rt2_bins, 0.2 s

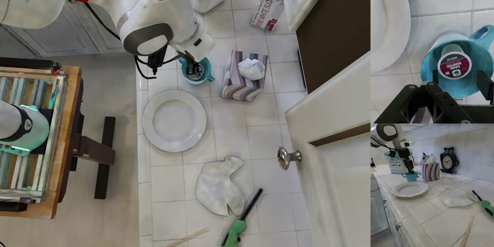R 592 214 75, 24 0 -97, -2 100 -1, 57. Camera 574 -157 824, -1 23 -97, 100 6 0

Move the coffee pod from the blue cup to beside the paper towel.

0 128 128 124 128 128 128 95
